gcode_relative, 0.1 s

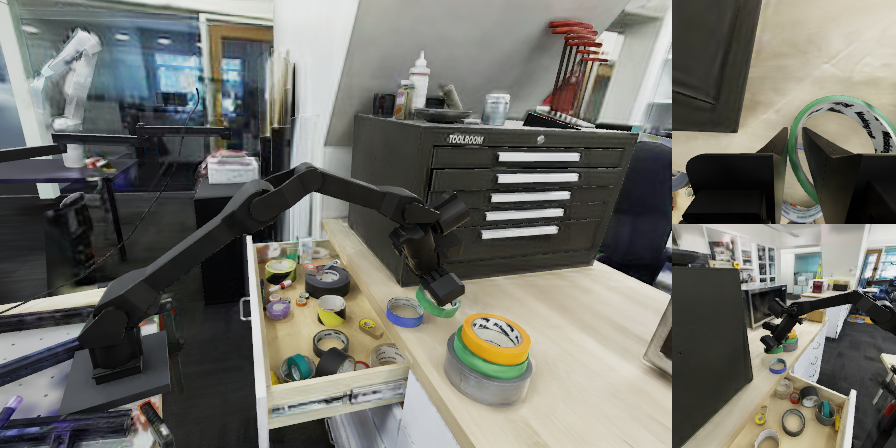R 605 -65 82, 54 18 -82, -8 -96 -26, 11. Camera 96 -539 459, 45 82 -35, 88 -46 5

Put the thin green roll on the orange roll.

G91 G1 X0.0 Y-13.4 Z25.4 A-1.7 B-2.3 C-1.6 S0.0
